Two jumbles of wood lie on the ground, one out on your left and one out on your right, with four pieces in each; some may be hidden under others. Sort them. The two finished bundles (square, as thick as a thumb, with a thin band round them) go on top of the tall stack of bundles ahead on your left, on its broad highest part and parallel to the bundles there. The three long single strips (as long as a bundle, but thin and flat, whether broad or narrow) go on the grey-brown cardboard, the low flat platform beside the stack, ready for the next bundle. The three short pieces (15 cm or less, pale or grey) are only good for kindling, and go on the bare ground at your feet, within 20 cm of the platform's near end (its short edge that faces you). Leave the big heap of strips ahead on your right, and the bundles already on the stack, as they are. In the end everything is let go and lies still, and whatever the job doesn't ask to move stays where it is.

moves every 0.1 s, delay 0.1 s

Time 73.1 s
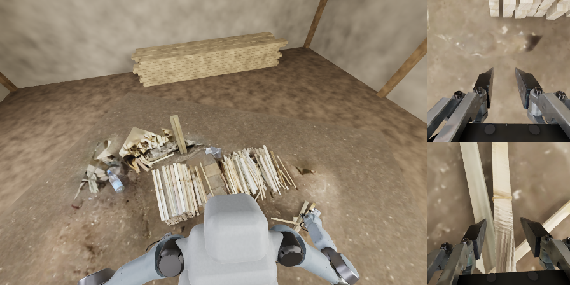C551 R675860335530591528569500427043e631733247 L414844296485591539593499536029e378706232

R501499502500500500462
R500500501500500500478
R500500501500500500477
R500500501500500500477
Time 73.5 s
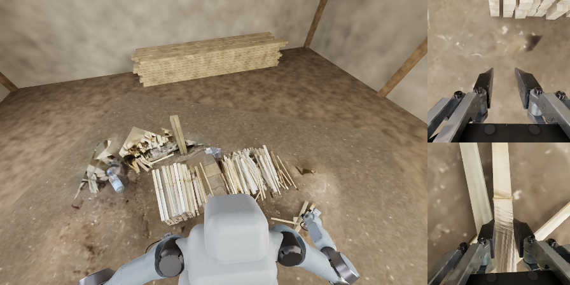C551 R675860336530591528569500427023e631733248 L414844296485591539593499536029e378706232

R500492501
R500484500
R501473502
R500468502
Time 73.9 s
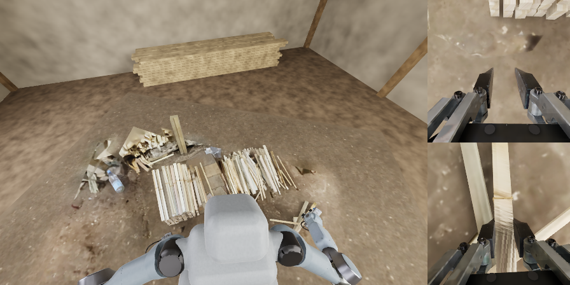C551 R675855335530592527568499427023e633729245 L414844296485591539593499536029e378706232

R499462502
R499459502
R499474502
R499490502e505490500
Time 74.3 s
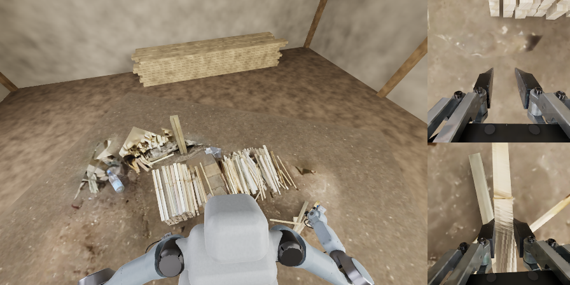C551 R675841336530591528569499427023e636722242 L414844296485591539593499536029e378706232

Re503495502
hold
hold
hold
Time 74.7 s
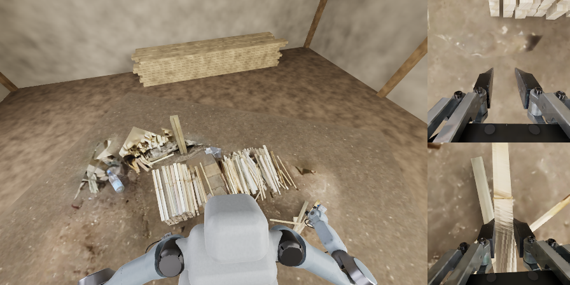C551 R675841336530591527569499427023e637720241 L414844296485591539593499536029e378706232

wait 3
R487495504502497500490
R473489507503494501490
R466486508503493502490
R466488508503495501490
R465491508503495501490
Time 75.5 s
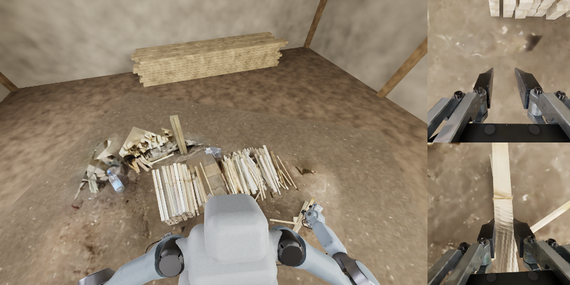C551 R665837338527591533574503432023e636718239 L414844296485591539593499536029e378706232

R463493508503495501490
R464493508502496501490
R462494507502496502490
R463494508502495501490
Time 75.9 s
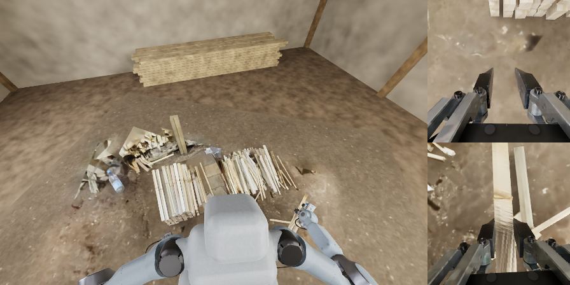C551 R649834342523590538578506438023e635718236 L414844296485591539593499536029e378706232

R463495507502495501490
R462495508502496502490
R463494509502496502490
R463493510502495501490
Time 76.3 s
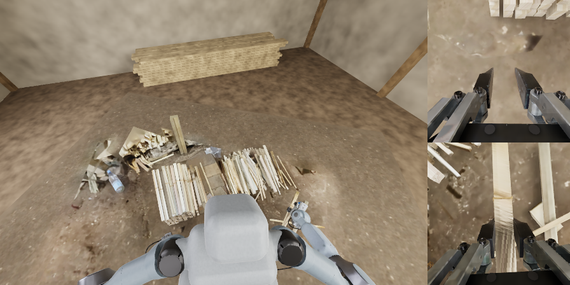C551 R637832345520589541581509442023e634720236 L414844296485591539593499536029e378706232

R462493510503495501490
R462494510503495502490
R463494508502495502490
R463493509502495502490
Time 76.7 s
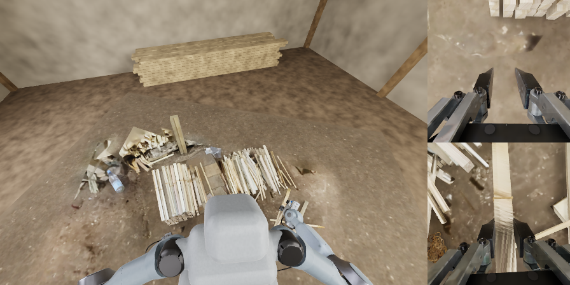C551 R621830349515588545585512449023e633723236 L414844296485591539593499536029e378706232

R462493509502495502490e493514501
R463493509503495502490e492515501
R462494509503495502490
R463494509502495502490
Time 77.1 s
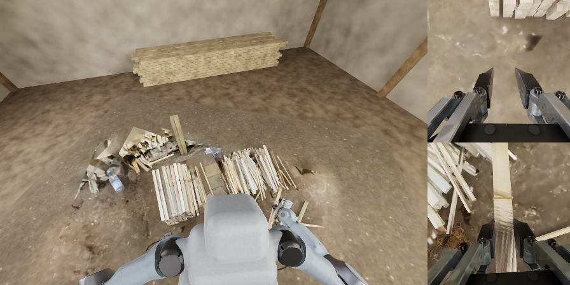C551 R608828352510587549588515455023e631726237 L414844296485591539593499536029e378706232

R462493509502495502490
R463492509502495502490
R462493508502495502490
R463493508503495502490
